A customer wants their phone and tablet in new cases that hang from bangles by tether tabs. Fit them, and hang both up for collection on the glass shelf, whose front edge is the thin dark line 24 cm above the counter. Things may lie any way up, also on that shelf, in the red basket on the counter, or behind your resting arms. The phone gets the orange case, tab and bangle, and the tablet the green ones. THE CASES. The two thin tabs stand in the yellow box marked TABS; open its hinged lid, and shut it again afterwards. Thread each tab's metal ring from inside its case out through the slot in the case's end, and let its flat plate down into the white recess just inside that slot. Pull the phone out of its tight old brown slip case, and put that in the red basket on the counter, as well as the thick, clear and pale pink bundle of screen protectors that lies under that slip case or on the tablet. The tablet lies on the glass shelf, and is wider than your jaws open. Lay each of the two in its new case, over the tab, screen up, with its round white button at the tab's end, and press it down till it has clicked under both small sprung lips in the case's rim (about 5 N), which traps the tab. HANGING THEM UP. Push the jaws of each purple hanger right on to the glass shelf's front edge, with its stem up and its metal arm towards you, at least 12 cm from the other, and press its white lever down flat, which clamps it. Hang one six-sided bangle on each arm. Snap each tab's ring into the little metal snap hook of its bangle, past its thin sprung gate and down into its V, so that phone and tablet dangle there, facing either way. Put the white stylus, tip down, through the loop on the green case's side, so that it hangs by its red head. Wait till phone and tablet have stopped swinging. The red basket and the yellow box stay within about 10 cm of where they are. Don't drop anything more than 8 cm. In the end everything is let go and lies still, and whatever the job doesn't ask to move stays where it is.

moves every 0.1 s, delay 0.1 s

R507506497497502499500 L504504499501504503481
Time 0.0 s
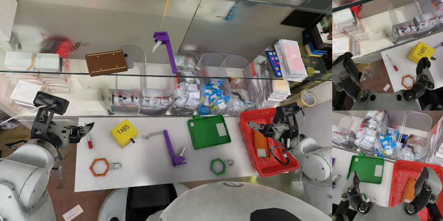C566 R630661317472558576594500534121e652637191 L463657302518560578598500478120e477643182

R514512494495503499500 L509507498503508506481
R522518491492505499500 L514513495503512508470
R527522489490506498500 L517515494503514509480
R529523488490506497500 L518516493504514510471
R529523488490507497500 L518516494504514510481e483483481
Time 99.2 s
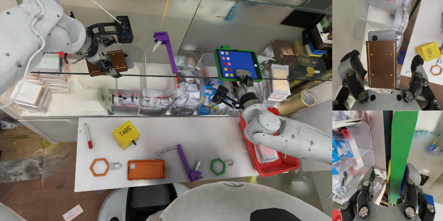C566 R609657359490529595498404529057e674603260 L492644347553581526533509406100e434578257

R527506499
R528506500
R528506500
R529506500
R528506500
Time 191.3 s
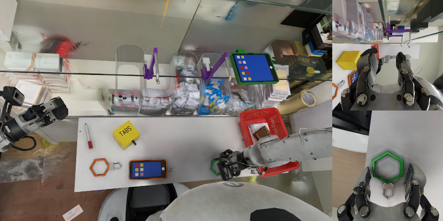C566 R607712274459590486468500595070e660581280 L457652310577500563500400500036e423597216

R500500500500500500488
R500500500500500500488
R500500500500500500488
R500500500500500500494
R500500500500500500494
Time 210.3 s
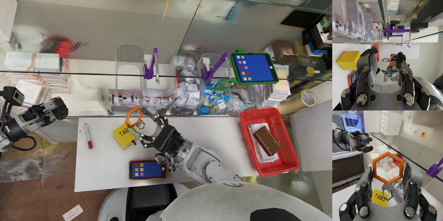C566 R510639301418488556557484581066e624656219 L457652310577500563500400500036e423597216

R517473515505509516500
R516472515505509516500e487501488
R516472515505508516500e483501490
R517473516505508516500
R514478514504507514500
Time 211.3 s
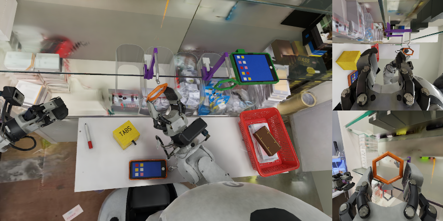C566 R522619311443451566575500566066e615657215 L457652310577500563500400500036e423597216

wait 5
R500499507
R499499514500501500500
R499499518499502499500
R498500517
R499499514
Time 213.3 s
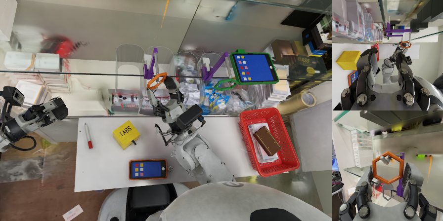C566 R522623321444453568577500563066e612657221 L457652310577500563500400500037e423598216

hold
hold
L510503495500505501515
L520506489500510502515
R501501499500500500523 L527507485501514503521
R502502498500500500523 L530508484501515503513
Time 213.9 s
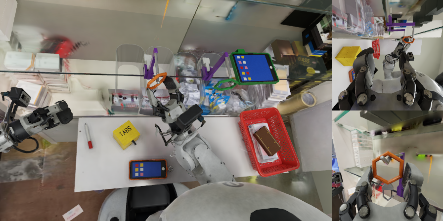C566 R522623321444452568577500563071e612657220 L463654305585503553503400499055e423599217

R502502498500500500516 L522506489501511502507
R505505494 L523506488500512502512
R509507489 L528508484500515503512
R509508490 L524505488501511502507e504511500
R512509490499499499500 L525505488501511502512e504512500
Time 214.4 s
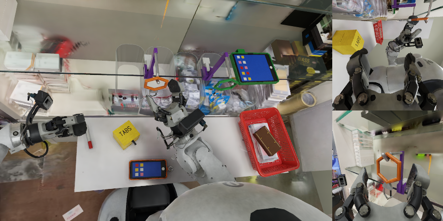C566 R524625318444452568577500564087e615657218 L476658297594507532508400497073e424603219

R515509488498498498500 L528507485501514503511
R513508489498498498500 L524506488501512502507
R512505492497495496500 L523504489501512502512
R514504495495491494500 L528507484501515503512
R514501497497493495500 L525505488501512502508
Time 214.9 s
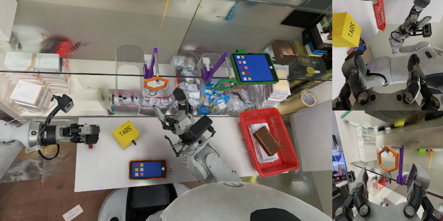C566 R530628314436460565571500570087e624656215 L488662289599512509513401493093e426608221

R512499500497493494494 L524505488501511503508
R510500501495490493494 L527508483502513504507
R511498503497492494488e515497505 L526506486502512502505
R508497505497493494488e510498507 L525508485503510503500
R506498507496492494488 L527511483504509505500
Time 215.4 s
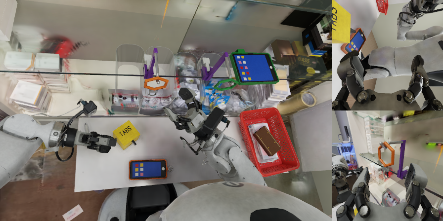C566 R534629314423472557560500580074e633654217 L500667282598518490517402487101e428611224

R506497508497492494488 L529511480505509504500
R505497507497494495488 L529512479506509504500
R504497506498495496488 L529513478506508505500
R503498505498495496488 L529513478506507505500
R502499504499497497488 L520508484504505503500
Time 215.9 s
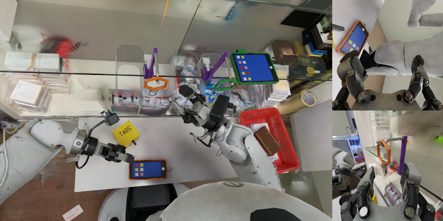C566 R536629317415482549549501587053e637653223 L513674271593530479524407473101e429613224

R501499502500499499488 L520509485505506503500
R500500500500499499488 L525514484509508506500
R501501500500500499488 L523510485507507505500
R501500501500500500490 L518508492508507505500
R500500500500500500494 L516512496512508508500
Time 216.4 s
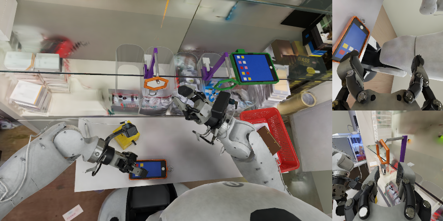C566 R537628318414483548548500588033e638653225 L522680265587542473528414458101e430616224

L517511499514508508500
L516510501515508508500
L515510502515509509500
L516510501514509509500
L515509501513509509500
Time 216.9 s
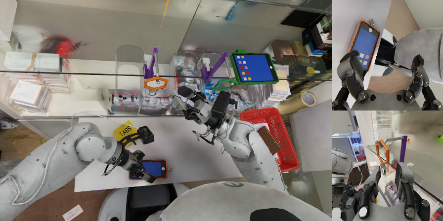C566 R537628318414483548548500588031e638653225 L529687265574562475533434432101e433620226

L513509501513509510500
L511509502512510511500e512514508
L510509502511511511500e514516510
L511508504511510511500
L510509503511510512500
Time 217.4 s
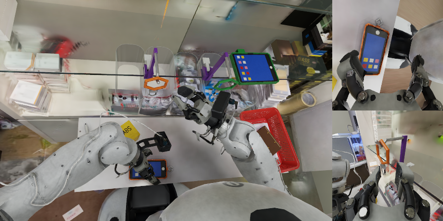C566 R537628318414483548548500588031e638653225 L533693266555581480530458414101e439626230

L511509502510511512500
L510509502510511512500
L510510503511510511500
L510509501510510510500
L507505499506507507500
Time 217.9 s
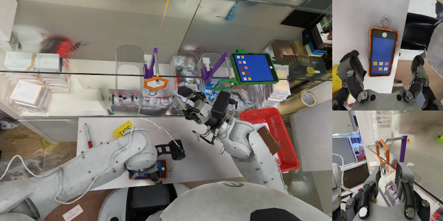C566 R537628318414483548548500588031e638653225 L537699268533594490520482404101e446631237

L506504501505505506500e507499517
L504505502506505506500e506497519
L504505502506506506500
L504505501505505506500
L504504501504505505500
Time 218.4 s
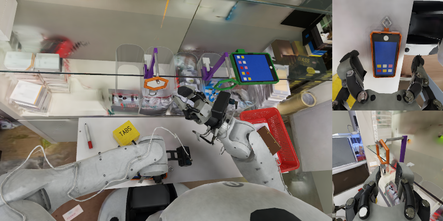C566 R537628318414483548548500588031e638653225 L539701268523597497513494401101e451632244

L504505501504505505500e507497516
L503505502505504505500e507495519
L502503502503503504500
hold
hold
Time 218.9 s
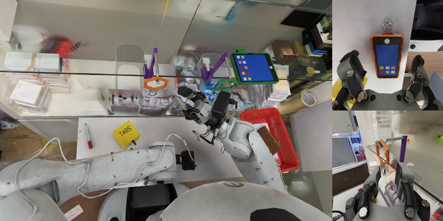C566 R537628318414483548548500588031e638653225 L540702269517599501507500400101e454631248

hold
hold
L500508499500500500494
L500514499500500500494
L499516498
L500509498
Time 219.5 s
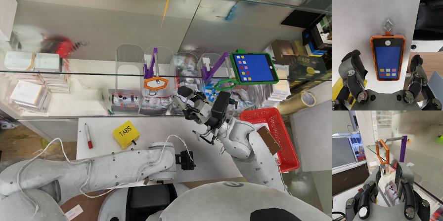C566 R537628318414483548548500588031e638653225 L540707269517599501507500400096e455631249

L500507498e499495507
L501508499e499494508
L499508501
L499507501
L500506500
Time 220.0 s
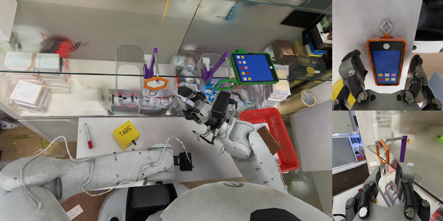C566 R537628318414483548548500588031e638653225 L540710269517599501507500400096e455631250

L500506499
L501506498
L500505499e500496505
L500503499e499496505
hold
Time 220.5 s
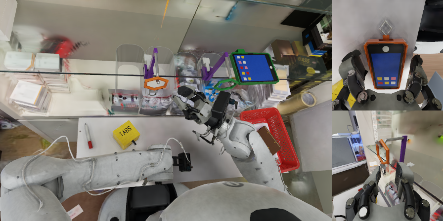C566 R537628318414483548548500588031e638653225 L540712268516599501507500400096e456631251

L500500500500500500465
L501500500500500500465
L501500500500500499476
L500500500500500499481
L500500500500500500481
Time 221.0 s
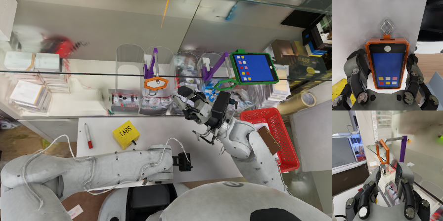C566 R537628318414483548548500588031e638653225 L540712269517599501507500400081e455630251

L500500500500500500481
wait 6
R496499502 L500493500
R492499504 L500486500
R486498506500500500495 L501479503500499495490
R483497507500500500495 L500476506500498492490
